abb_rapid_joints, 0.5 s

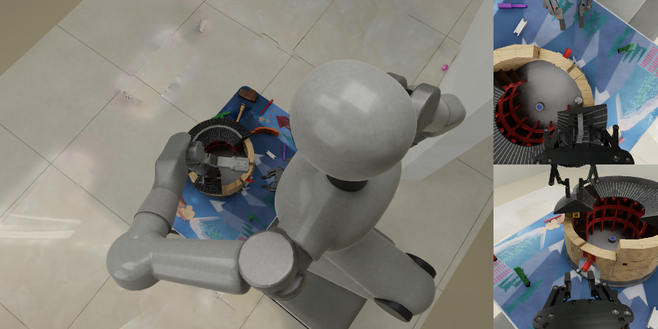R joints -23 32 -53 -80 8 -31 -15, 191 -34 95, 71 62 -34, 66 -75 0, 25. L joints -70 27 110 -86 -1 2 -59, 314 70 159, -21 -17 -96, -61 79 -1, 17. Camera 14 285 1431, 19 -23 -95, -78 -63 0
T_ROB_R: MoveAbsJ [-23.1,32.3,-53.4,-80.3,7.8,-30.7,-15.0], vmax, fine, tool0;
T_ROB_R: g_MoveTo 24.8;
T_ROB_L: MoveAbsJ [-70.4,27.2,109.5,-85.9,-1.4,1.7,-58.8], vmax, fine, tool0;
T_ROB_L: g_MoveTo 17.4;

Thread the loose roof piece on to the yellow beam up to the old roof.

T_ROB_R: MoveAbsJ [-24.3,36.4,-52.3,-82.7,9.9,-31.9,-14.1], vmax, fine, tool0;
T_ROB_L: MoveAbsJ [-72.9,28.0,109.5,-92.5,-0.4,9.3,-60.0], vmax, fine, tool0;
T_ROB_L: g_MoveTo 16.7;
